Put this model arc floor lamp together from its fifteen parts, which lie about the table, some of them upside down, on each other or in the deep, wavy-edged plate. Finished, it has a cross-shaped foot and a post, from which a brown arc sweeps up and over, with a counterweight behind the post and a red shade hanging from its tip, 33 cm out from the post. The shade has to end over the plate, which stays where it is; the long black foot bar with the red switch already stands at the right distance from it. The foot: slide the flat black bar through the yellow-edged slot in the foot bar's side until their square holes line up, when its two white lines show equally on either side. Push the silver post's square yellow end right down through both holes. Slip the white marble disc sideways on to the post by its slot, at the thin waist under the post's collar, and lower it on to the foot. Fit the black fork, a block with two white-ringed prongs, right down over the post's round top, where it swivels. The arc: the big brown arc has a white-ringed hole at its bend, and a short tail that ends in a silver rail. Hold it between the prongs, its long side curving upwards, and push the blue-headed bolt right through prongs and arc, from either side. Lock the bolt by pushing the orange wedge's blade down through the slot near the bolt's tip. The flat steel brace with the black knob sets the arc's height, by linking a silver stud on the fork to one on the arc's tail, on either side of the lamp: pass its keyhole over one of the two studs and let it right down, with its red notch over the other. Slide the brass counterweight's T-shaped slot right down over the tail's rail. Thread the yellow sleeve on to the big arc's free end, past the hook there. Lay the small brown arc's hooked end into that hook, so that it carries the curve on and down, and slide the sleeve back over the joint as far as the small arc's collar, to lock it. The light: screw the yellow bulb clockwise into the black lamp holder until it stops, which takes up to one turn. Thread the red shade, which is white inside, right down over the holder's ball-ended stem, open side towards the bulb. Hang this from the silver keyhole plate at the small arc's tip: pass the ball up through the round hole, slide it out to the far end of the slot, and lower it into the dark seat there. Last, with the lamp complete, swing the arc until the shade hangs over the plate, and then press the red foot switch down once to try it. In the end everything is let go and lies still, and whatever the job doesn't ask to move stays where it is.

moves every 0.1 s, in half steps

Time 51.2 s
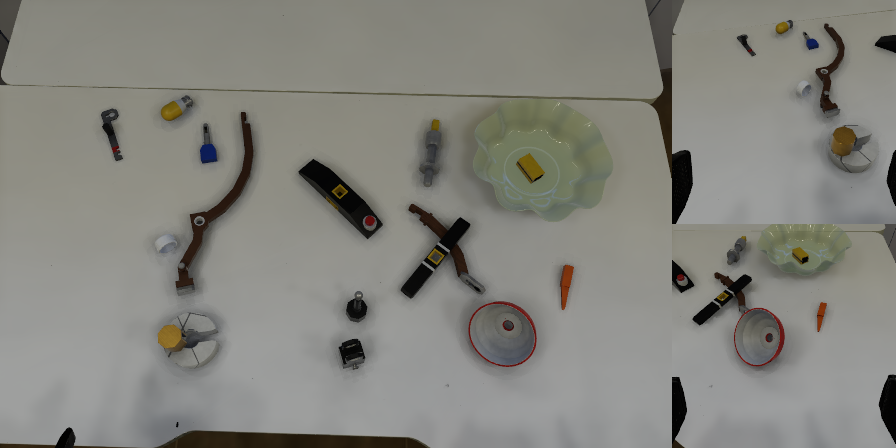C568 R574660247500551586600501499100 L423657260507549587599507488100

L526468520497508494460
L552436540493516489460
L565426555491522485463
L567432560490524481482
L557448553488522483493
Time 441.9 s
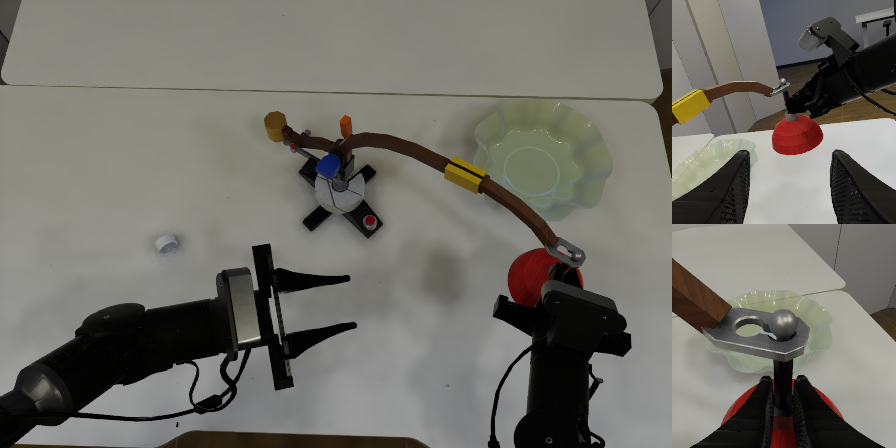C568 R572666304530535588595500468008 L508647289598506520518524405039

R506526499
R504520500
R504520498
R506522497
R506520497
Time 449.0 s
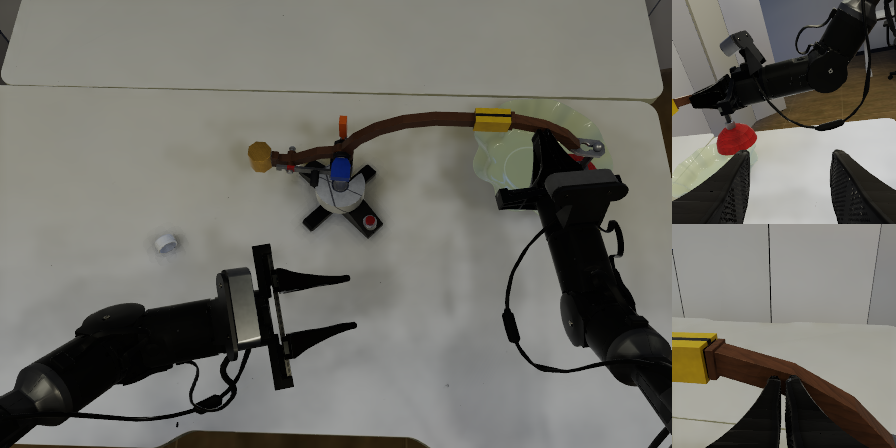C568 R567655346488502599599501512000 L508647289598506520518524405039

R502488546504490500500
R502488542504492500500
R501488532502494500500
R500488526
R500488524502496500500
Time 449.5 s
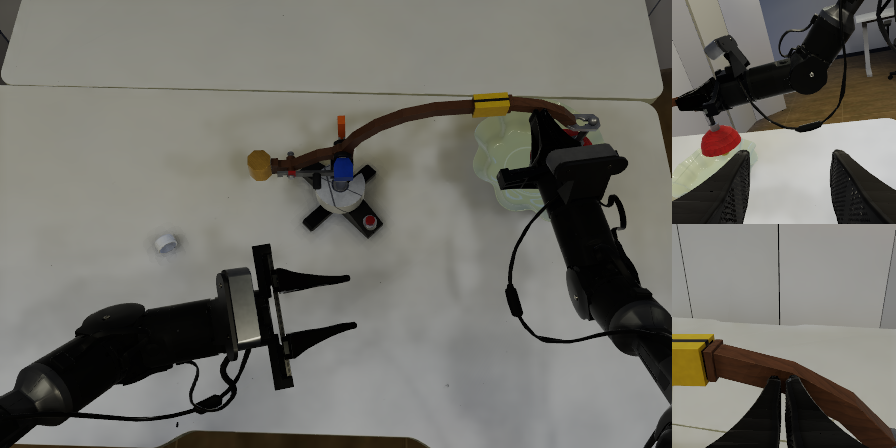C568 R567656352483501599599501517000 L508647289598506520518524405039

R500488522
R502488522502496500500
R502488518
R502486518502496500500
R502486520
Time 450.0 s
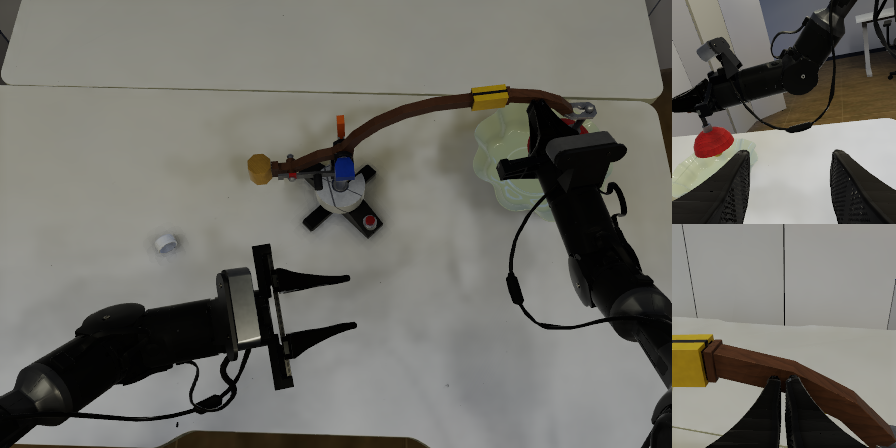C568 R567656356480502598598501520000 L508647289598506520518524405039

R502486518
R503488512
R503488508
R502486504
R502486504
R502486504
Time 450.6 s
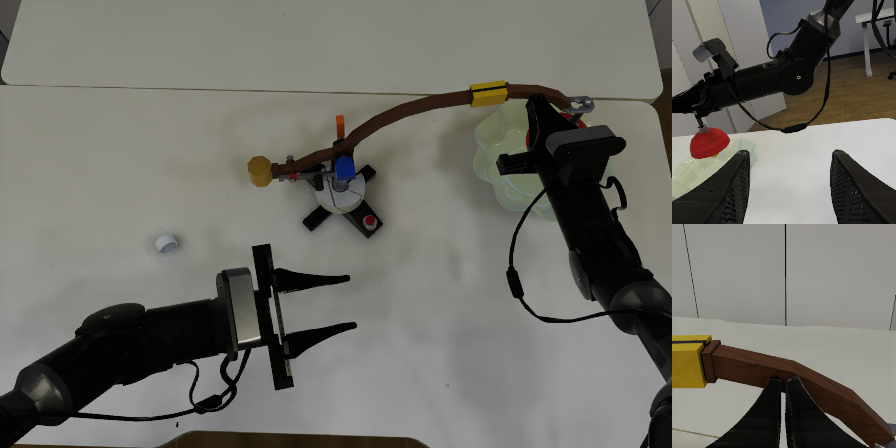C568 R567656357480502598598501520000 L508647289598506520518524405039

R502488504
R502490502
R502494500
hold
hold
hold
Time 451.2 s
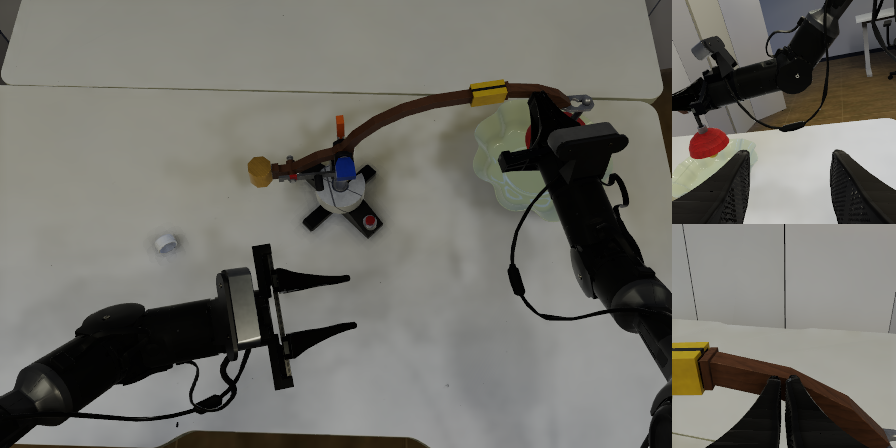C568 R567655358480501598598501520000 L508647289598506520518524405039

R492508481498498500500 L480492524502492500521
R483520461494498499500 L462486547504482498521
R480526452494498499500 L454482554506480497510
R463536469490498497500 L452482550506480497500
R447546491486498495500 L450480548506480497500
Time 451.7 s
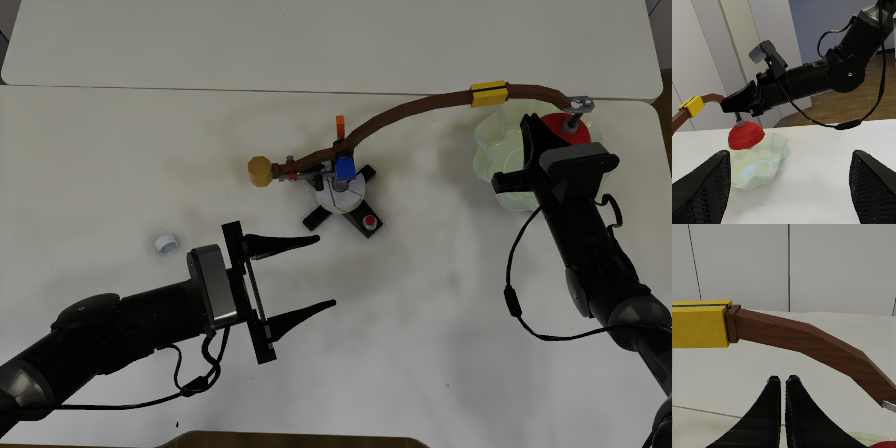C568 R564660353479507598598502521000 L501644298595504532530526408059

R438556503482500496500 L448480551506478497500
R456550504484500495500 L463486535504486498500
R456556504484500495500 L461486534504486498500
R450560502482498496500 L453484536506482497500
R440568503479498494500 L445478541508480497500
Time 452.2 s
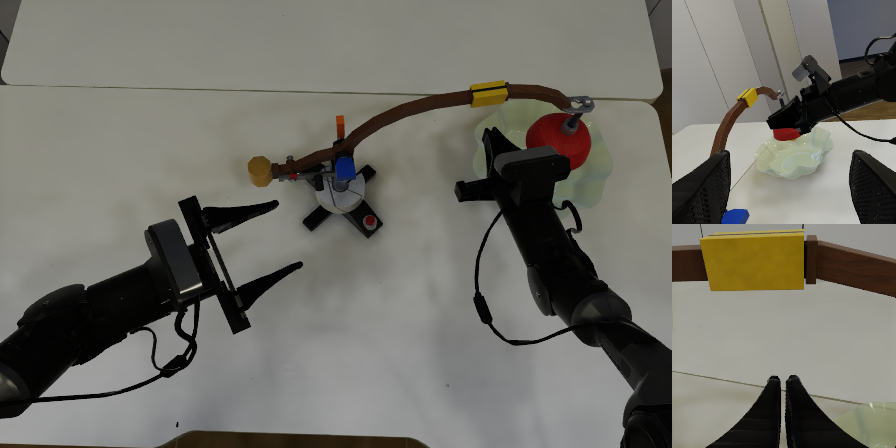C568 R555668353479517596598501522000 L492641306590502543541528413059

R454552500484498495500 L460484528506486499500
R453552496483498493500 L458484528504486500500
R447556493481498494500 L450482530504484498500
R439566491479496494500 L441480535506480497500
R451550492484496495500 L460484524504486500500
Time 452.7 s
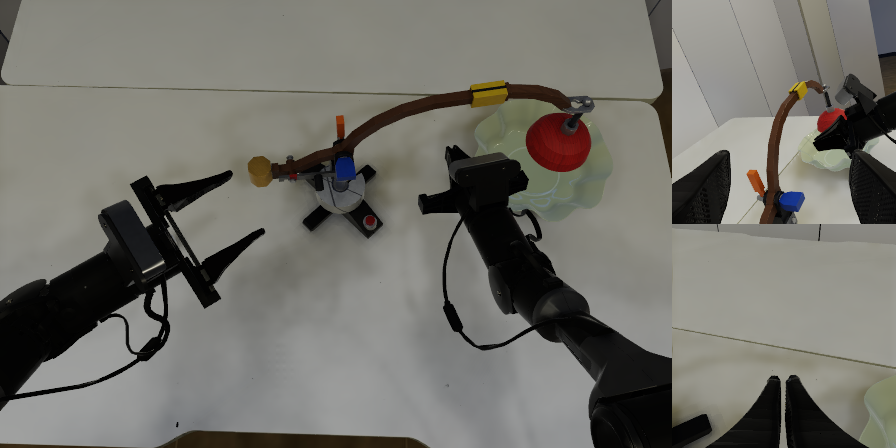C568 R544679352477530593597501524000 L481638314584500555552531421059

R453550488483496493500 L460484522504486500500
R448554482483494493500 L450482524506484499500
R440564479479494492500 L436480532506478499500
R452552482484494495500 L456486522504486500500
R452550480483494493500 L479492510502494500500
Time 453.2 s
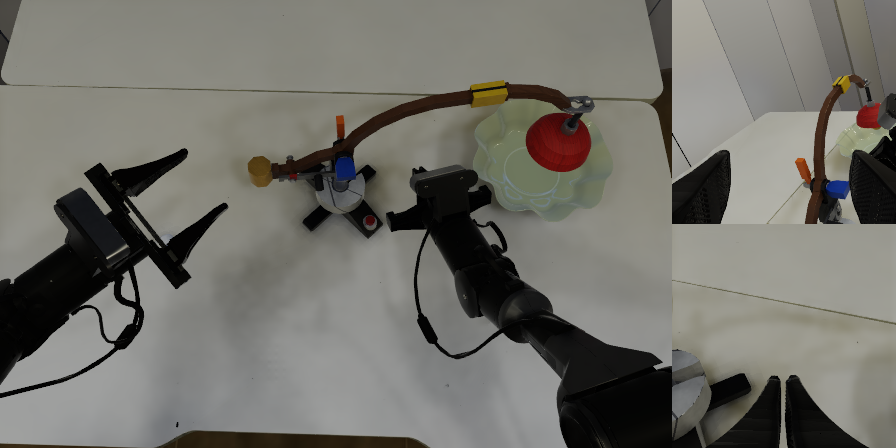C568 R533689348475542587596500528000 L470635319576497565562534429059

R448552474483492493500 L492496503
R443558473481492494500 L498496500
R452548476486494495500 L502496498
R460542477488494495500 L502496498
R466536477488494495500 L502496498
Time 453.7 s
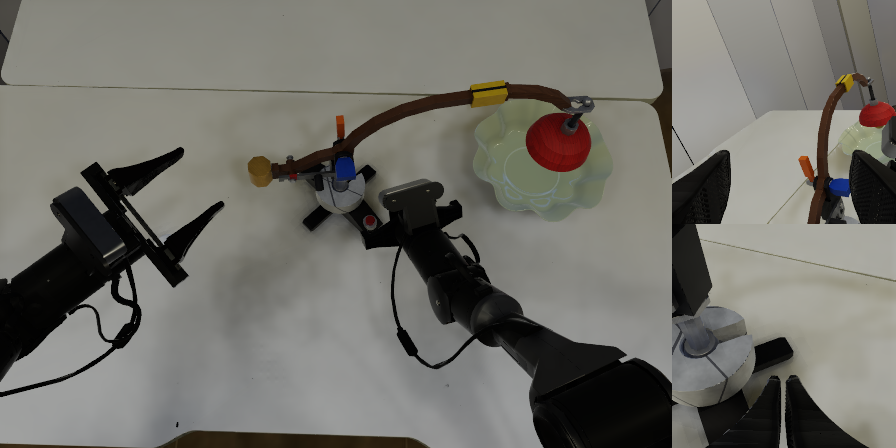C568 R524698343472551581595500532000 L470635320576497565562534429059

R470534479490494495500 L502496500
R472532480490494495500 L502496500
R477526484492496497500
R479522486494496497500
R481520488494498497500
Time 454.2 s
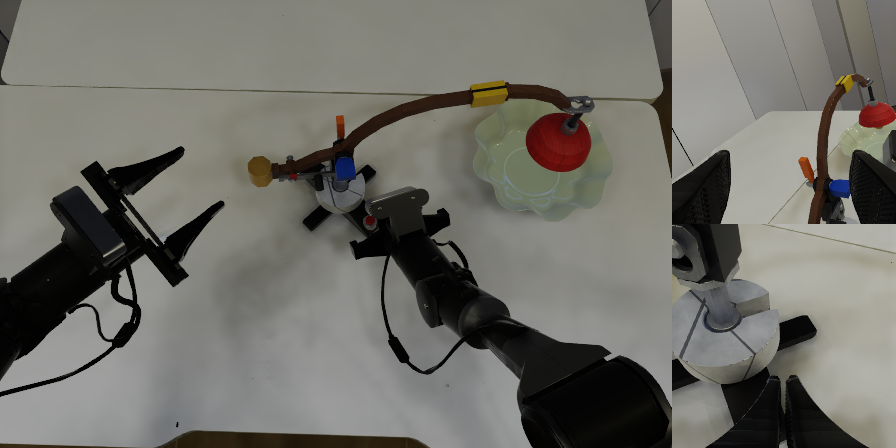C568 R521701341471556578594500534000 L470634320576497565562534429059

R483522487494496497500
R483522487494496497500
R483520487494496497500
R487516489
R489512493
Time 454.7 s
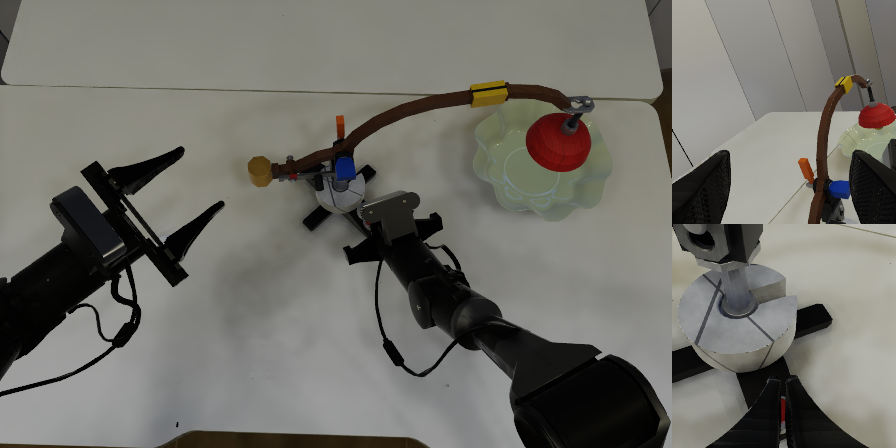C568 R518703339471559576593500536000 L470634320576497565562534429059

R494510495
R495510494
R496510496
R496510496
R496508496
R498504496
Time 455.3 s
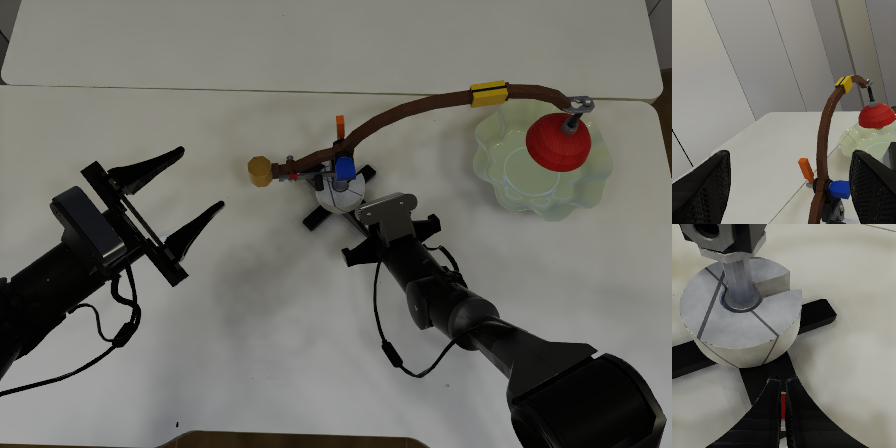C568 R518705339471559575593500536000 L470634320576497565562534429059

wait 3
R500508500
R500514500502500502500
R500520500
R500520500
R502518498
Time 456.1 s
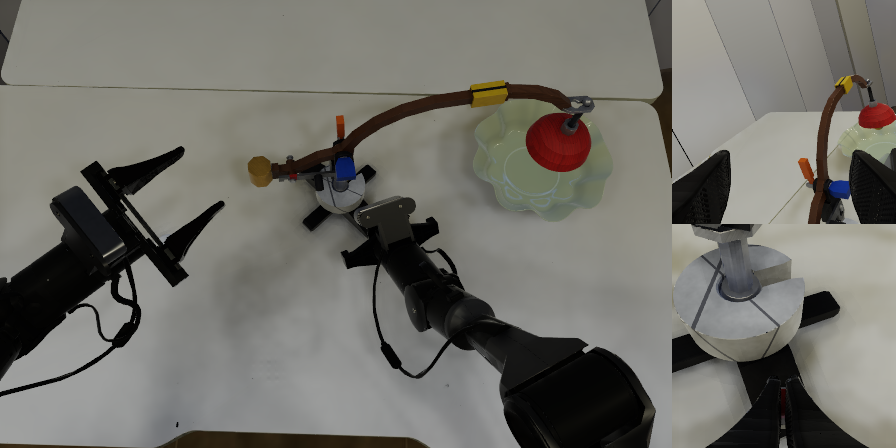C568 R518708339471559575593500536000 L470634320576497565562534429059

R502516498
R502514498
R502512498
R502516498
R502518496
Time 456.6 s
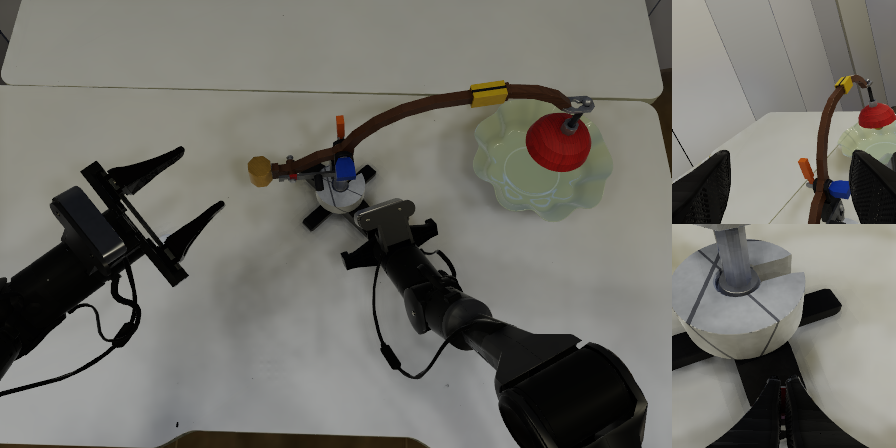C568 R517709339470557576593500536000 L470634320576497565562534429059

R501522494
R501524494
R503522494
R503520492
R503520492
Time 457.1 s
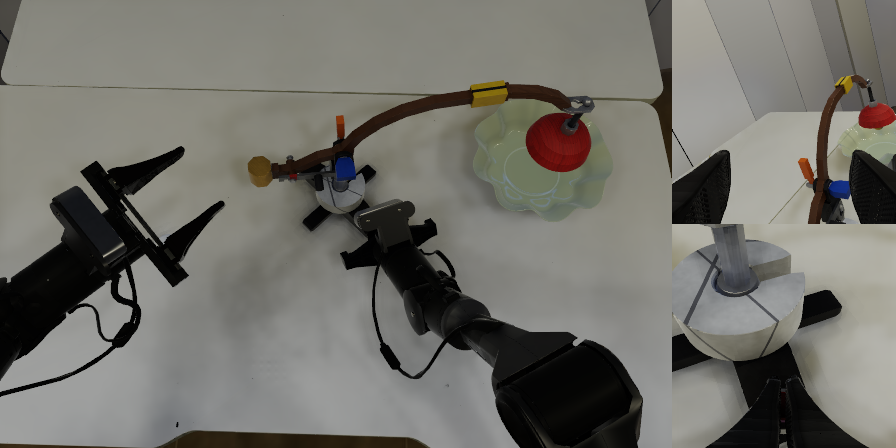C568 R517710340470556577593500536000 L470634320576497565562534429059

R503520490
R503520492
R503518492
R503516492
R501514492
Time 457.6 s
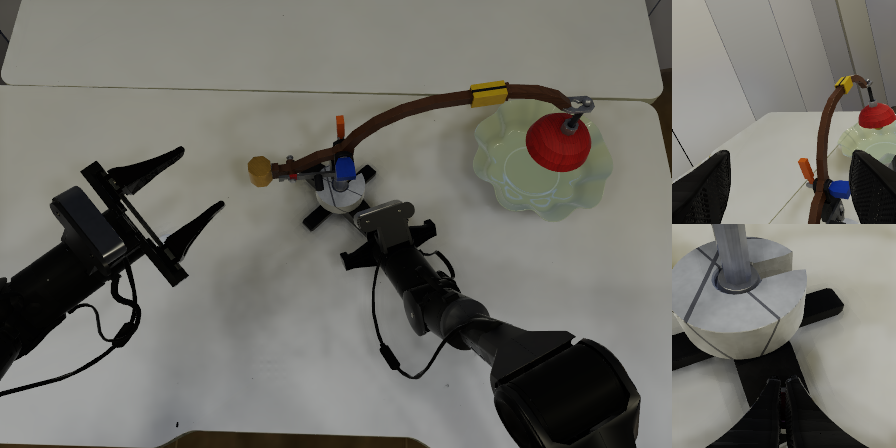C568 R517710340470556577593500536000 L470634320576497565562534429059

R501512492
R503512492
R503512494
R503512494
R503510494
R501510494
R502508496
R502506496
R502506498
R500504498
hold
R505466490
R508432481
R518416454498502500540
R523402440504502502540
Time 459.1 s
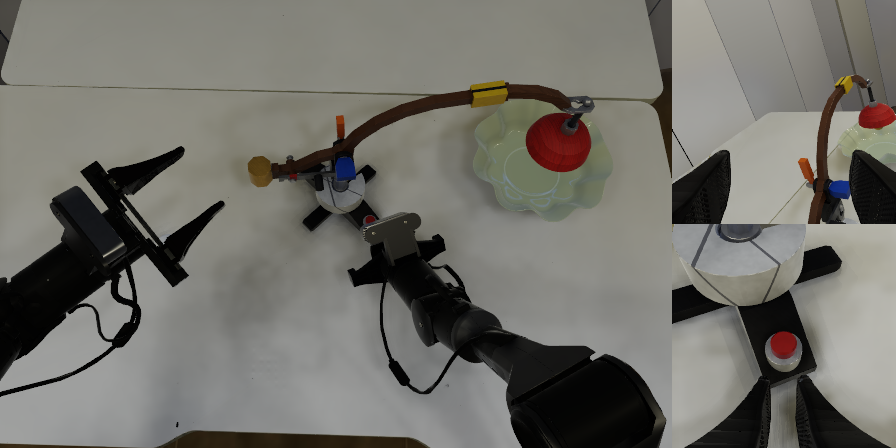C568 R520711332472565571593500537011 L470634320576497565562534429059

R517392460514502505540
R507396485521500508529
R500408500521500508515
R498418504521500508505
R497422508521500508500
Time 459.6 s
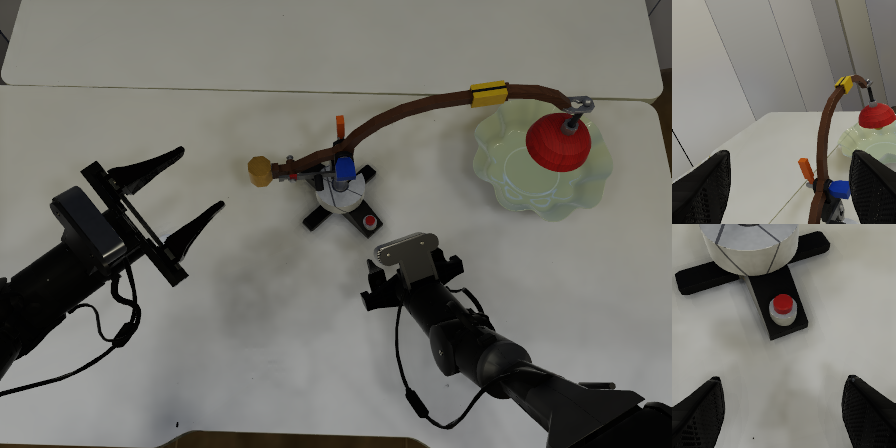C568 R525704321473567569593500536059 L470634320576497565562534429059

R495422512521502508500
R493422517523502508500
R493424517523500508500
R495424516521502508500
R494426521521502510500
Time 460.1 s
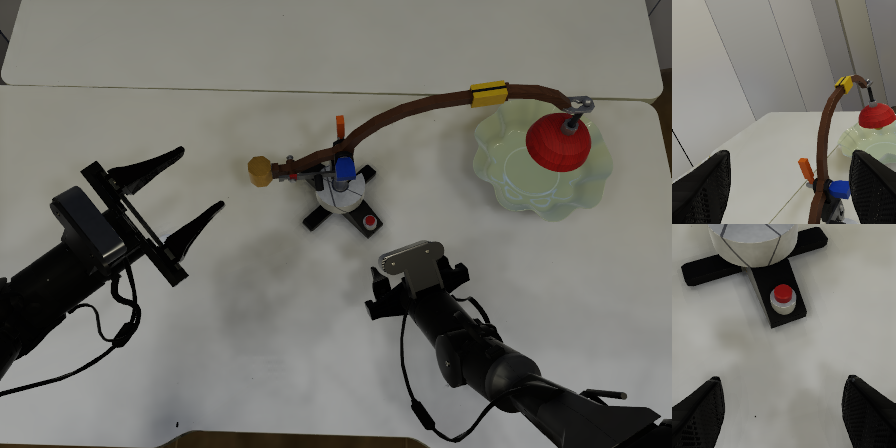C568 R526702318473567569593500537059 L470634320576497565562534429059

R490428525523502510500
R490432527521502510500
R488432529521502510500
R489430531523502510500
R489430531523502510500
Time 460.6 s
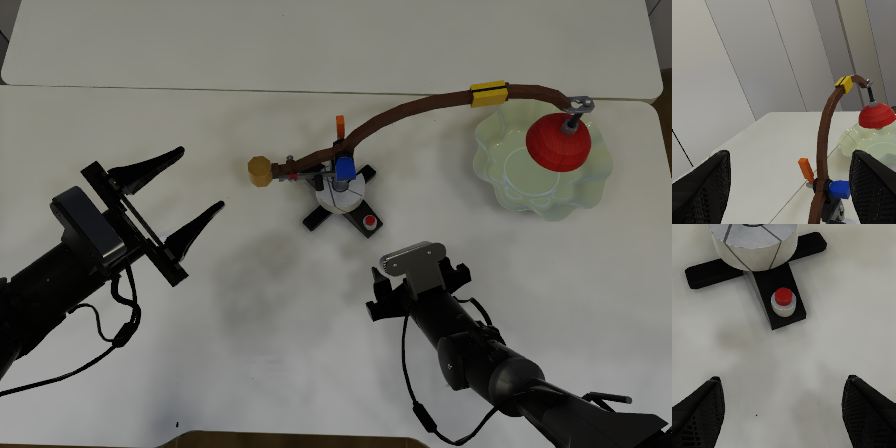C568 R526700318472565571593500537059 L470634320576497565562534429059

R490440529519502508500
R492458523514500505500
R495476514508500503500
R499490506
R498496502
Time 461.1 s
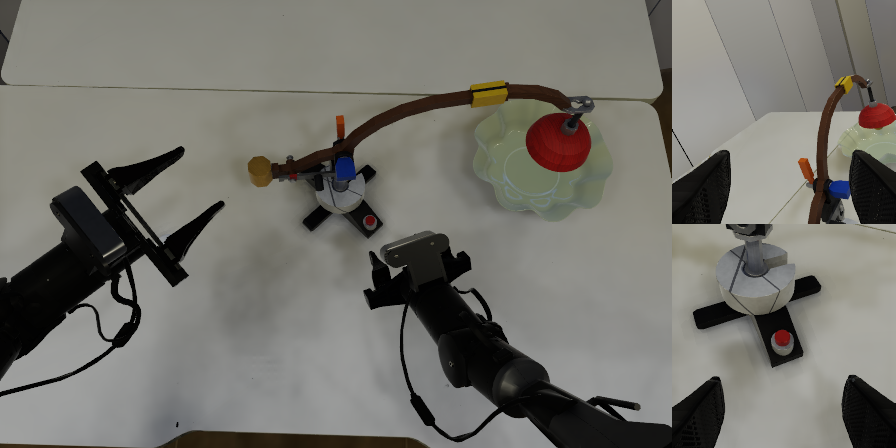C568 R525694321471559575593500536059 L470634320576497565562534429059

hold
hold
hold
hold
hold
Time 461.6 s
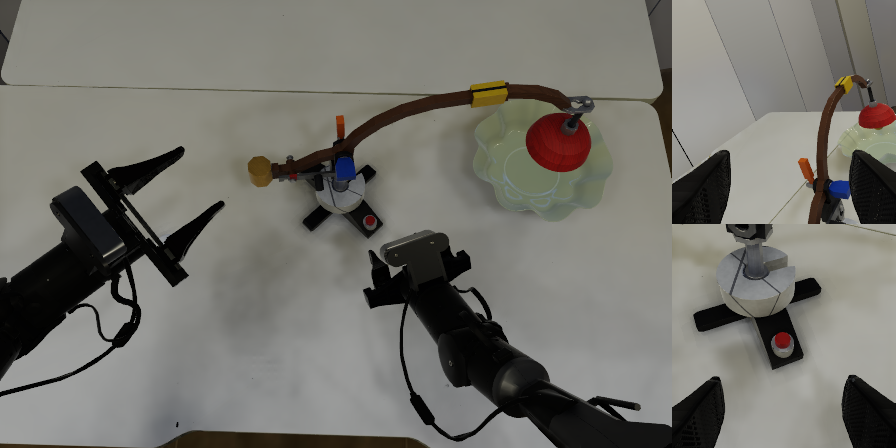C568 R525693321471559575593500536059 L470634320576497565562534429059

hold
hold
hold
hold
hold
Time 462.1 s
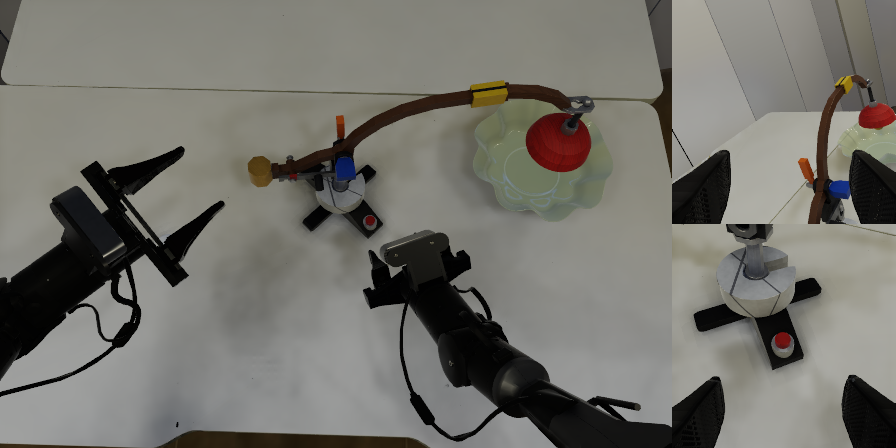C568 R525693321471559575593500536059 L470634320576497565562534429059

hold
hold
hold
hold
hold
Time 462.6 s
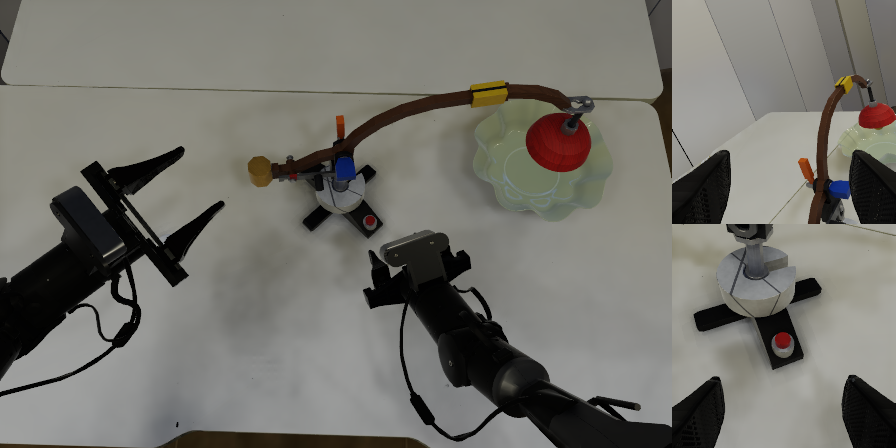C568 R525693321471559575593500536059 L470634320576497565562534429059

done
